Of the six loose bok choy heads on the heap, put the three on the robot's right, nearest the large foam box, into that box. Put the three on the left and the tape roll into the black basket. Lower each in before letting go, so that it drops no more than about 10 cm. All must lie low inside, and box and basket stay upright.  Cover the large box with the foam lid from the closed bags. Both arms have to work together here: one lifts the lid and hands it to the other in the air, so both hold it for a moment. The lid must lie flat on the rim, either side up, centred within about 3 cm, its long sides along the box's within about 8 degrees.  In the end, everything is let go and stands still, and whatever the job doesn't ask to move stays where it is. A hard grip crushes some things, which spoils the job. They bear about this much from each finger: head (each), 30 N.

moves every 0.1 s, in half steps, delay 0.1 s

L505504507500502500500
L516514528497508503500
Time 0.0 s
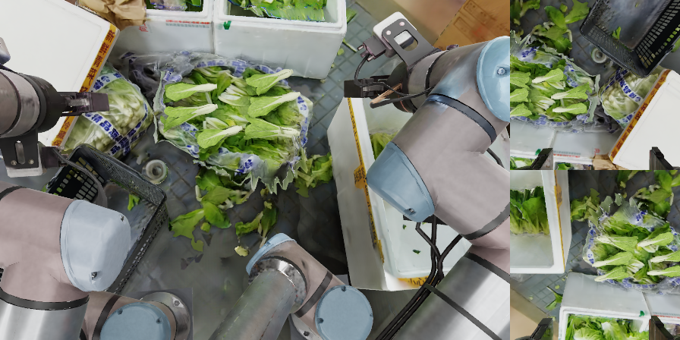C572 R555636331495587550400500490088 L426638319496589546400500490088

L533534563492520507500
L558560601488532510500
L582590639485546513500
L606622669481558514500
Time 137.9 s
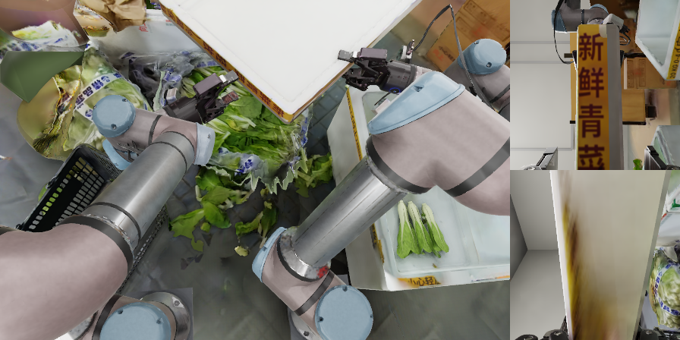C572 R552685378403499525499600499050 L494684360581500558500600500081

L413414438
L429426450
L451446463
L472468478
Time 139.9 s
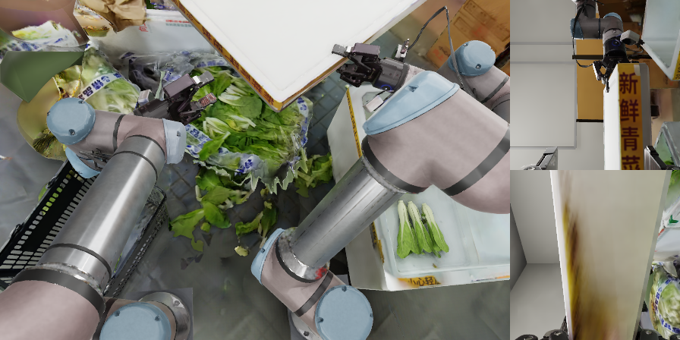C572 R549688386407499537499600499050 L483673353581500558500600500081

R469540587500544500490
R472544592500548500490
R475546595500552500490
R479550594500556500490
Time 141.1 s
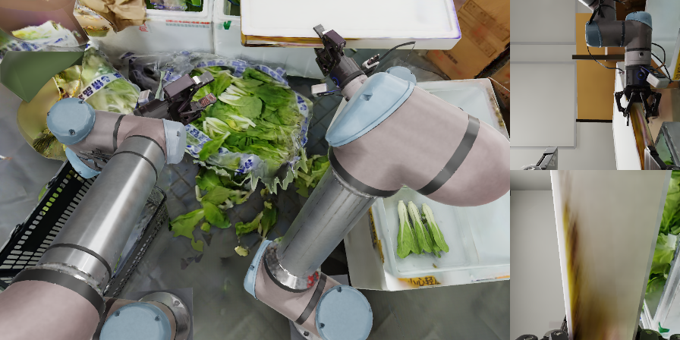C572 R546705415454500589499600499050 L483673353581500558500600500081

R549550492500574498490
R557548476500574498490
R561544456500574500490
R565542438500574500490
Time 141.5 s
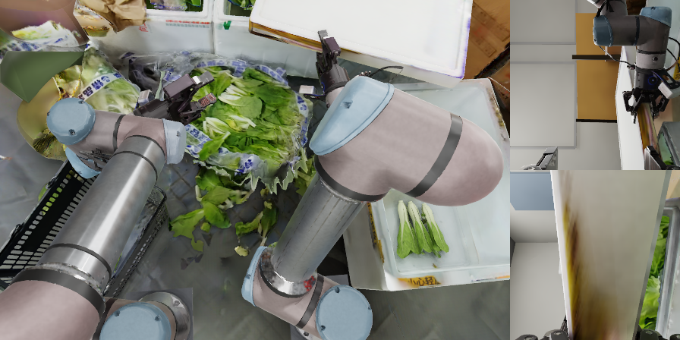C572 R552711415483501599500600499050 L483673353581500558500600500081

R569540421500574500490
R570536405500574500490
R569534388500572500490
R571532374500570500490
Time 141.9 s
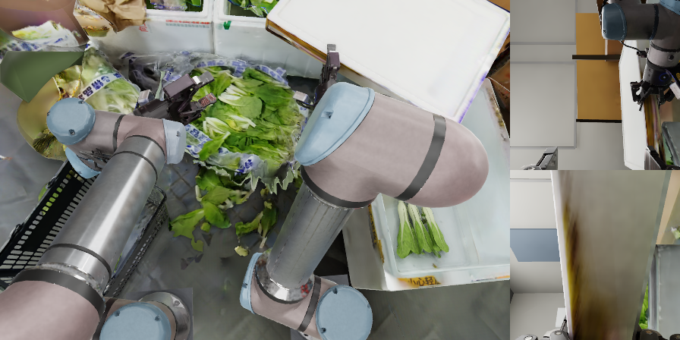C572 R560716405514501599500600499050 L483673353581500558500600500081

R567528363500568500490
R565526354500566500490
R562524348500564500490
R557520344500562500490
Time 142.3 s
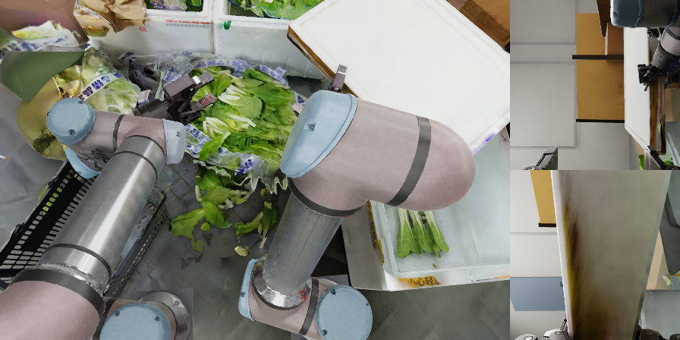C572 R568719390541501591500600500050 L483673353581500558500600500081

R553518342500558500490
R546516344500554500490
R542514347500550500490
R538512355500546500490
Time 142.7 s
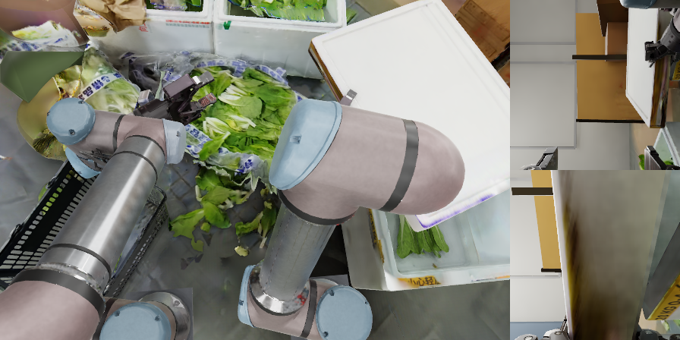C572 R575721371562500579500600500050 L483673353581500558500600500081

R532510364500542498490
R527508375500538500490
R522506390500532500490
R518506408500528500490
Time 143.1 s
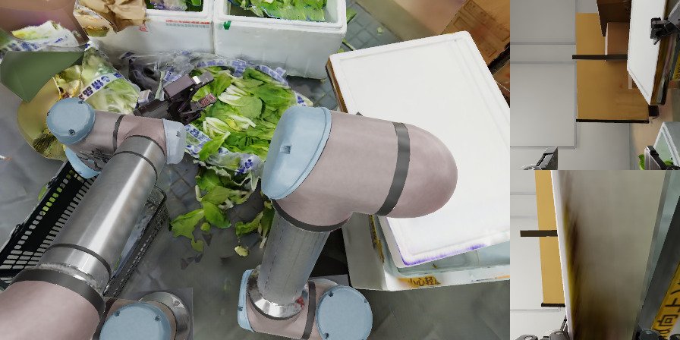C572 R578722355574500567500600500050 L483673353581500558500600500081

R512504425500522500490
R510504447500516500490
R506502464500510500490
R503502478
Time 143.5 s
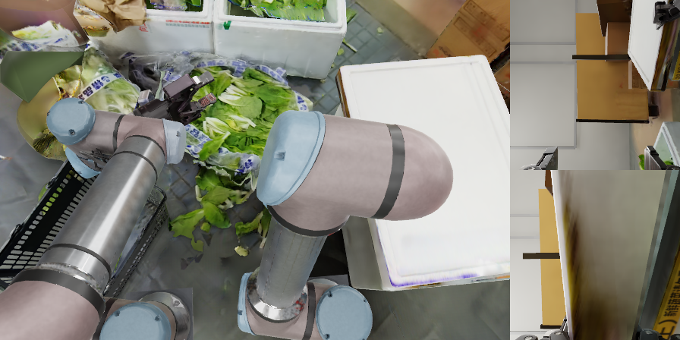C572 R580723347580500560500600500050 L483673353581500558500600500081

R501502488
R499502494
hold
hold
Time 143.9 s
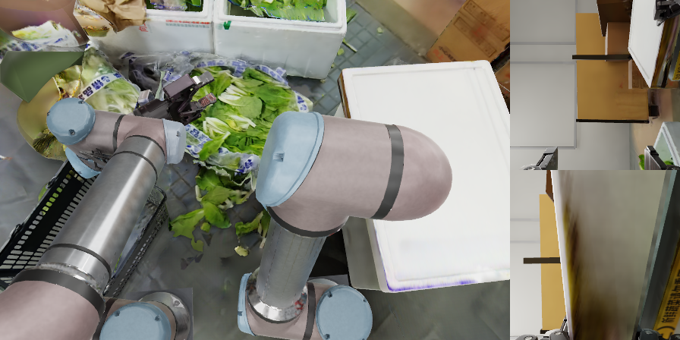C572 R580723346580500559500600500050 L483673353581500558500600500081

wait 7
R496510499
R493522496
R491532496
R491540496
R495532497500500500538
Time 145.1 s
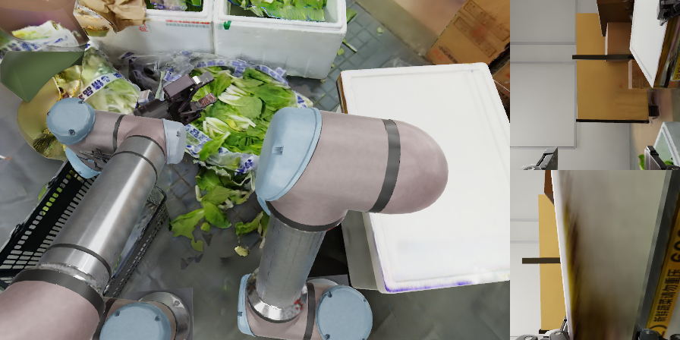C572 R579726345580500559500600500050 L483673353581500558500600500081

R496524499500500500538
R498514500500500500538
R498506500500500500538
R500502502500500500530
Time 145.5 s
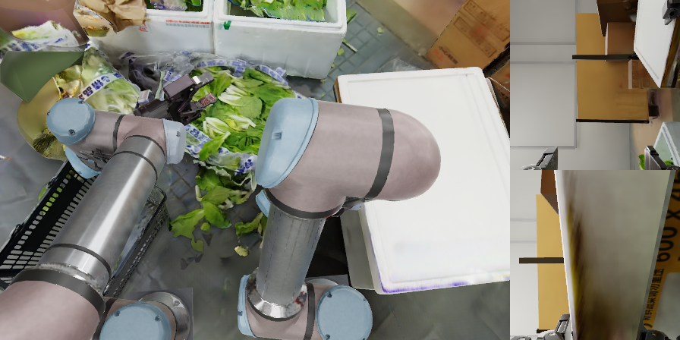C572 R579728345580500559500600500074 L483673353581500558500600500081

R500500502500500500513
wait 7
R489500495
R477502491
R468504487
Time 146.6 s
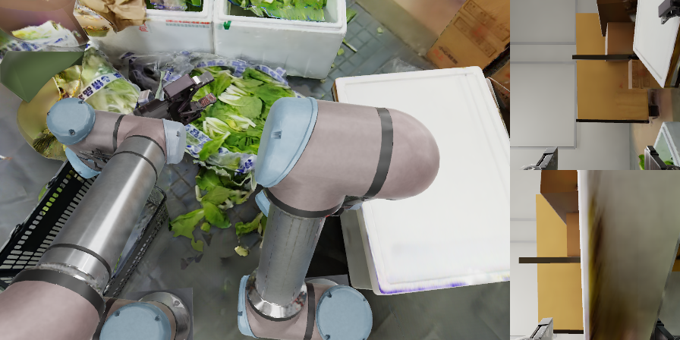C572 R578729345580500559500600500088 L483673353581500558500600500081

R460506485
R456506484
R454506484
R454506484
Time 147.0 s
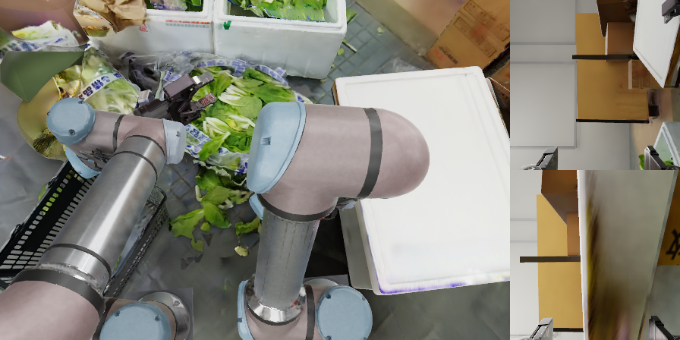C572 R573729343580500559500600500088 L483673353581500558500600500081

R453508481
R462506486
R471480475
R478454462
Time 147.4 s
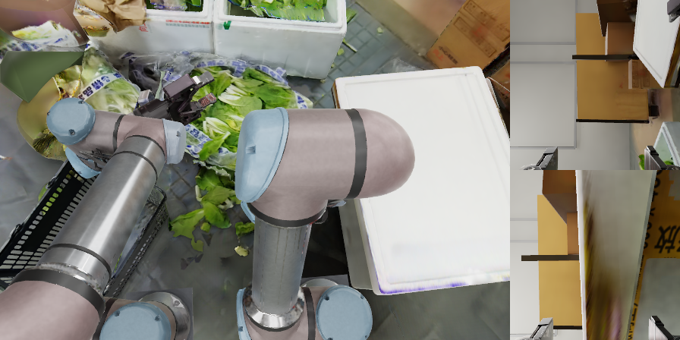C572 R568730341580500559500600500088 L483673353581500558500600500081

R486430452
R494414443
R510432455
R525452471
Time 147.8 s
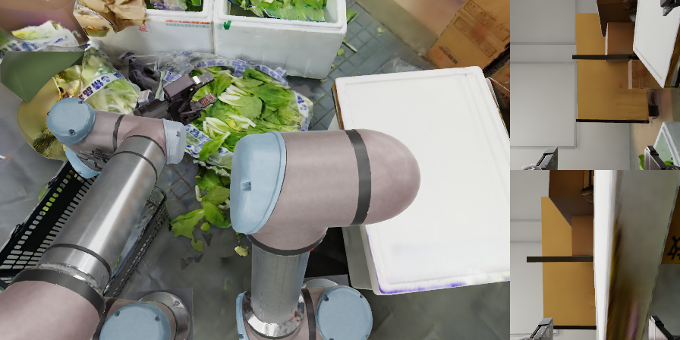C572 R567721336580500559500600500088 L483673353581500558500600500081

R536474483
R544486493
R547494500
R549498502
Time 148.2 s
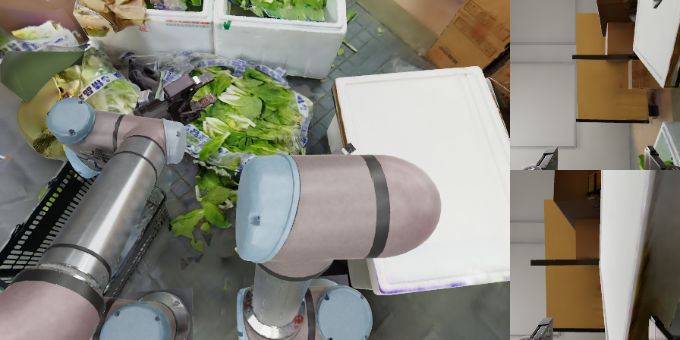C572 R571718334580500559500600500088 L483673353581500558500600500081

R544498504
R546500504
R546500504
R548500504
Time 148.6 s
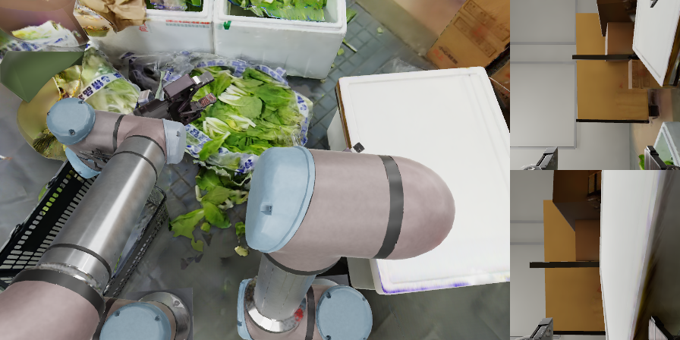C572 R576718335580500559500600500088 L483673353581500558500600500081

R548500504
R551500503
R551498503
R547498502
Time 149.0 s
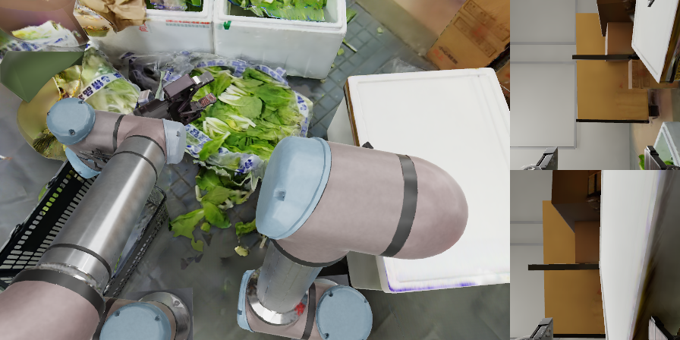C572 R582718335580500559500600500088 L483673353581500558500600500081

R534498501
R522500501
R512500501
R506500499
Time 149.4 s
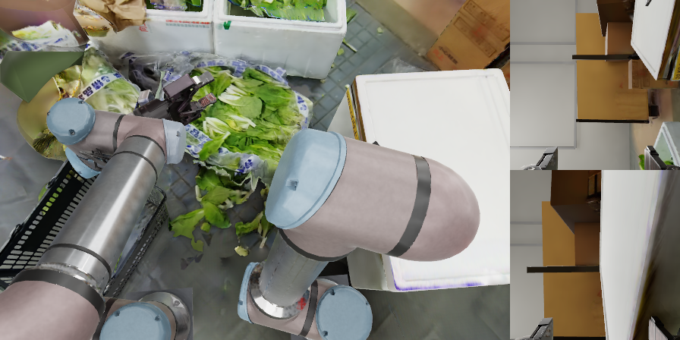C572 R586718335580500559500600500088 L483673353581500558500600500081

R482486498
R462472496
R432440503
R407412512
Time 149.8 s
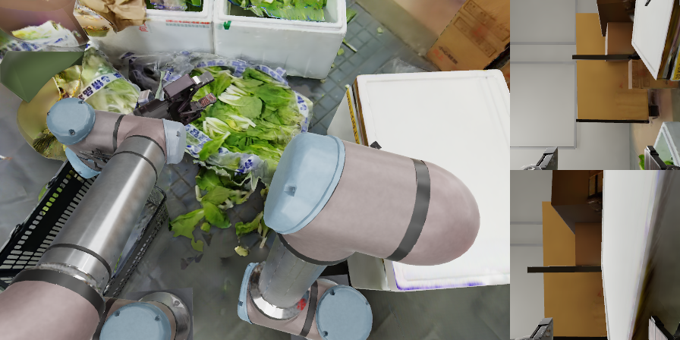C572 R584716335580500559500600500088 L483673353581500558500600500081

R420424511
R441442510
R464464504
R481482502
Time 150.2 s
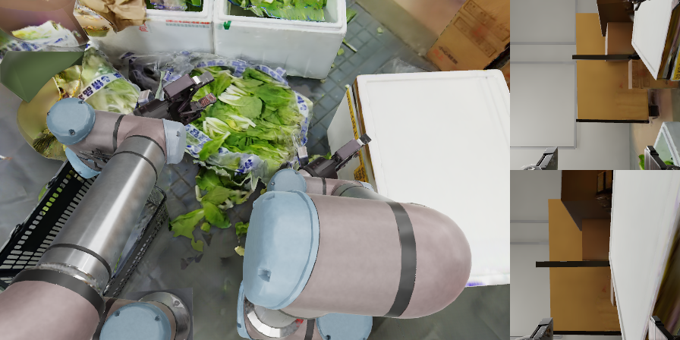C572 R575708337580500559500600500088 L483673353581500558500600500081

R492490500
R496496501
hold
hold
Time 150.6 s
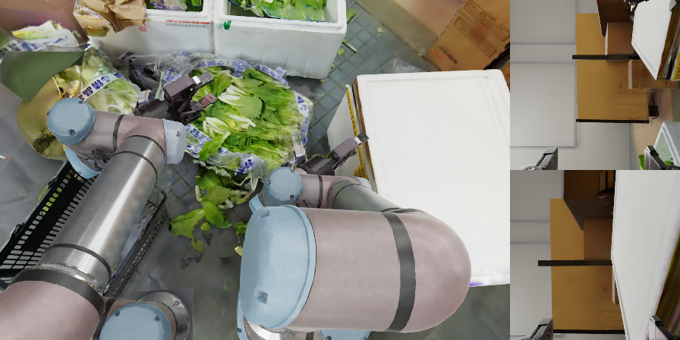C572 R574706337580500559500600500088 L483673353581500558500600500081

hold
hold
hold
hold
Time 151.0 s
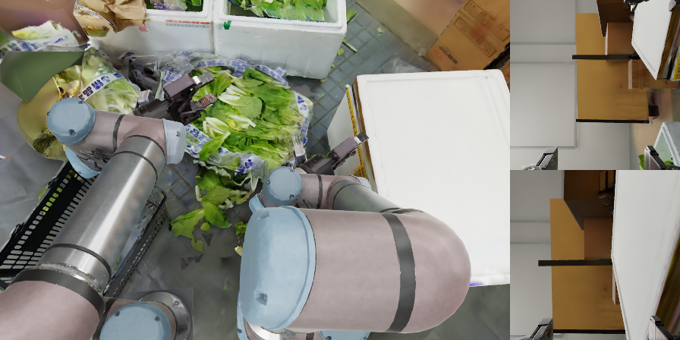C572 R574706337580500559500600500088 L483673353581500558500600500081

hold
hold
hold
hold
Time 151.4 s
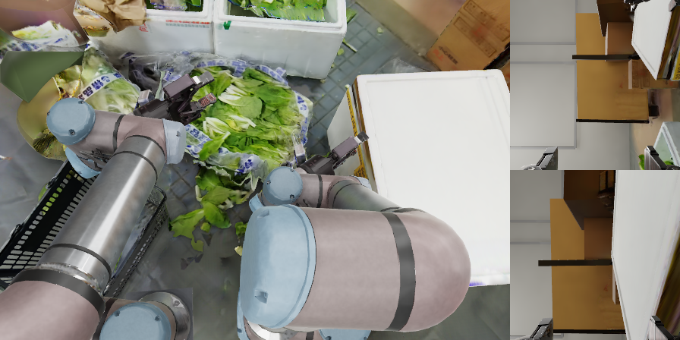C572 R574707337580500559500600500088 L483673353581500558500600500081

hold
hold
hold
hold
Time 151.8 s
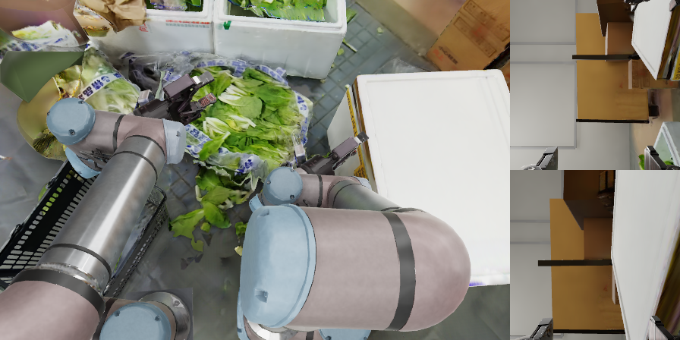C572 R574707337580500559500600500088 L483673353581500558500600500081

done
